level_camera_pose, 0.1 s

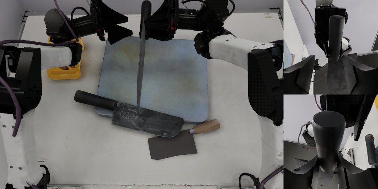R -3 478 434, -100 -9 1, -9 98 16, 31. L -61 498 467, 97 -14 18, -13 -99 -7, 58. Camera 736, -2 90 43, 100 3 0
R499620359400491501491598516031 L485625367597486518487401493058

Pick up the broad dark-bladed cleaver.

R499620359400491501491598516000 L484621366597484517486402486057
